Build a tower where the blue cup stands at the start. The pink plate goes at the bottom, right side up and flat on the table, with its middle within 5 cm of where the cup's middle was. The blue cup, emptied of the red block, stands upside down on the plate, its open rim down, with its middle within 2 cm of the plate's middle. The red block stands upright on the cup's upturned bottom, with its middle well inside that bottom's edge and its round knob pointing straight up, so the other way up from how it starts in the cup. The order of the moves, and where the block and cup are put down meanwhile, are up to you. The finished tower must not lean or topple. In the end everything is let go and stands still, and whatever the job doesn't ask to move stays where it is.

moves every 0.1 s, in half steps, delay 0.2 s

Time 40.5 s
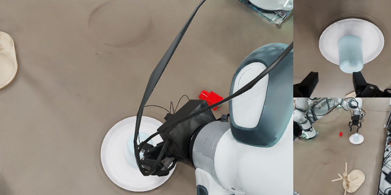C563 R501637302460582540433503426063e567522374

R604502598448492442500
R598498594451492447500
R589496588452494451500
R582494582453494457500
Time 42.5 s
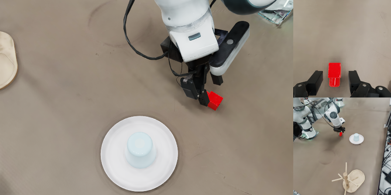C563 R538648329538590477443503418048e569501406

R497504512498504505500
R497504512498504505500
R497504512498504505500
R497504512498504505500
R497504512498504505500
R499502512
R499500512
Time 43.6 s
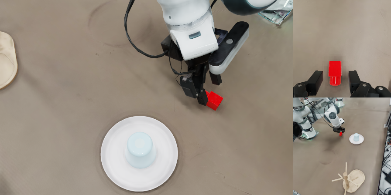C563 R538649330536590476441502419048e569501406

R500492504
R500492504
R500492504
R500492504
R500492504
R500492504
R501494502
hold
R504508500
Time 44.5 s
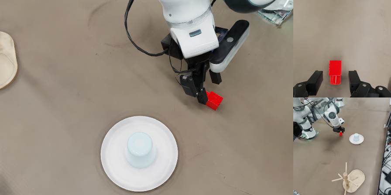C563 R537649331535590476441501419048e570500407

R508518499
R514536496
R518552492
R519558487
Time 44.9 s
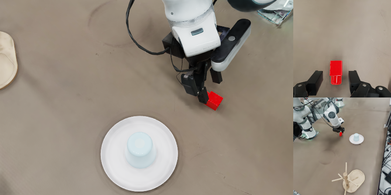C563 R538649331535591476441501419048e570500407

R517560484
R513550481
R509542481
R505530482
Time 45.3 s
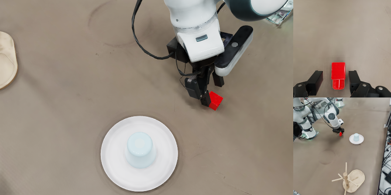C563 R540654331534591476441500419048e568501405

R503520481
R501516482499500498460
R501514482499500498460
R501514482499500498460
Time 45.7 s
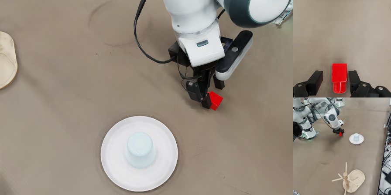C563 R541657331534591476441501419047e566503404

R501514482499498498462
R500514485499498498469
R500514485499498498471
R500514485499500498471
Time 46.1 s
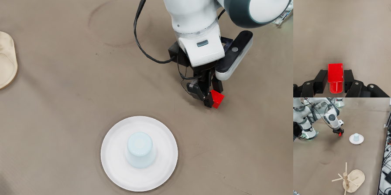C563 R541657331534591476441500419030e566503404

R500514485499500498471
R500514485
R502514484
R502514486
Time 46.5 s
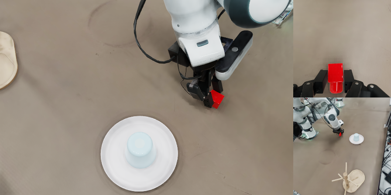C563 R541657331534591475441500419030e566503404

R502514486
R501514487
R501514487
R501514487
R501514487
R501514487
R501514488
R501514493
R500514496
R501514497
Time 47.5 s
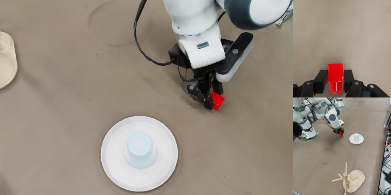C563 R541657329534591475441500419030e566503404

R500514500
R500514500
R501514502
R501506502
R501498502
R495472498511500510490
R489444494519500522490
R475416487530502539490
R468392481538504551490
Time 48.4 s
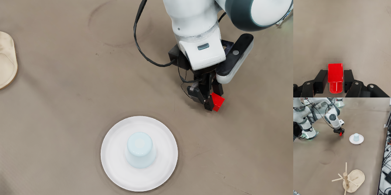C563 R541656329533591476442500419030e567503403

R454392474539506559490
R444400472540508561490
R431420473541508558490
R415436472541510558490
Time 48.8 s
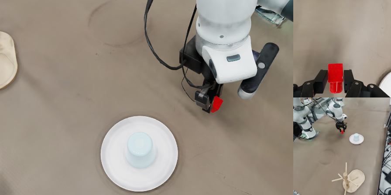C563 R537648324514599491444500417029e575500404

R399448464543512562490
R389458453543512564490
R385464442544512566490
R381466432545512568490
